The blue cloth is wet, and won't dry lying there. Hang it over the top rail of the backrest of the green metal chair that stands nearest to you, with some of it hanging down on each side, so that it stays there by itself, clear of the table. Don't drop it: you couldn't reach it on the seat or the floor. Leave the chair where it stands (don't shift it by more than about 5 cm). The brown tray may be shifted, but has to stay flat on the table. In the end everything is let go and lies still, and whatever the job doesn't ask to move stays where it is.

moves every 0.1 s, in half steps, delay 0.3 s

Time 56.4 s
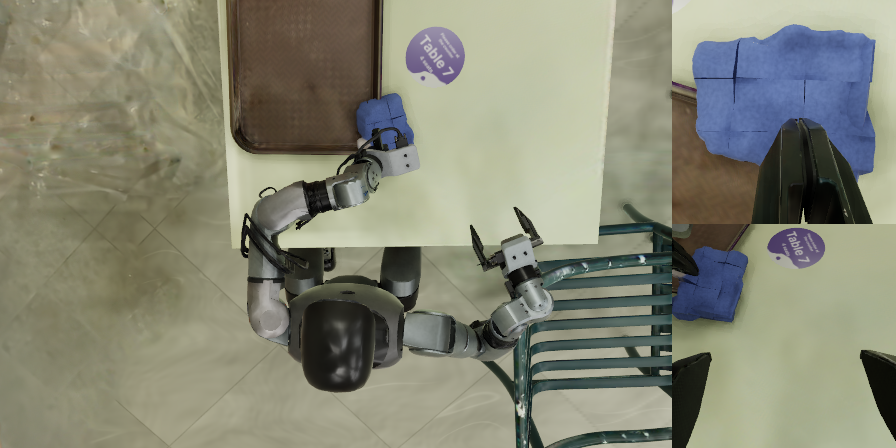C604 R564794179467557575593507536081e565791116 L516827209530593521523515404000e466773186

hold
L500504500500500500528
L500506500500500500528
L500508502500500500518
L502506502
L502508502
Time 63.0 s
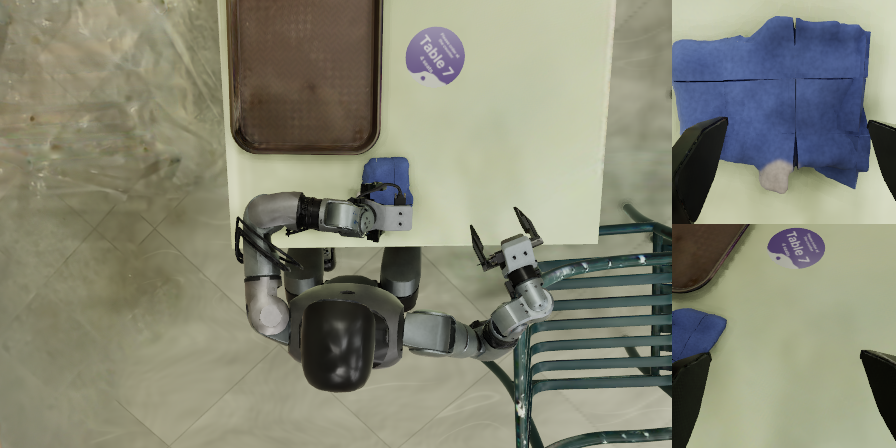C604 R564794179467557575593507536081e565791116 L515830178537593494496495400081e460780184

L508498525495500494500
L508498523495500494500
L506498524497500494500
L506498522
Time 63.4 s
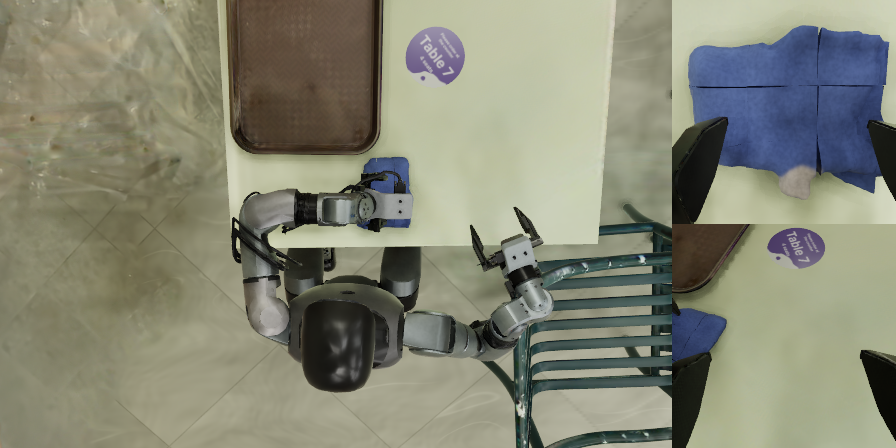C604 R564794179467557575593507536081e565791116 L516830181540591490497490401081e459777185

L506496520500500496500
L506496518498498496500
L506496516
L504498518500500496500
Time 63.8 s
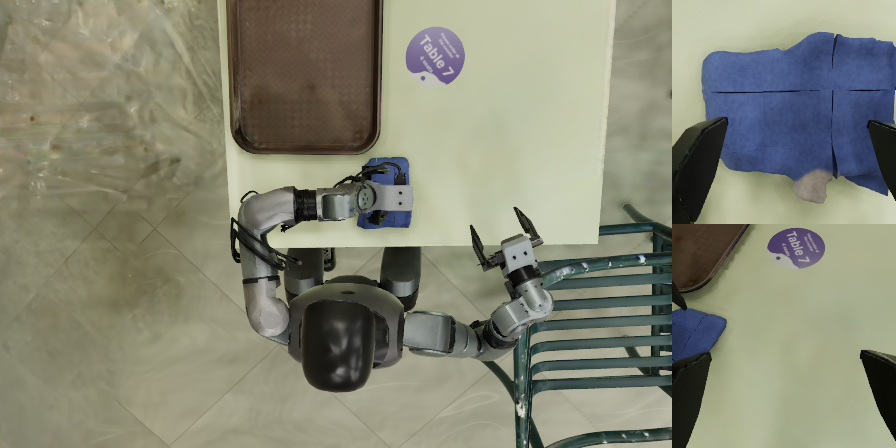C604 R564794179467557575593507536081e565791116 L517830184541590487497488401081e459776185

L504498516
L504496516500500496500
L505496514
L505496514
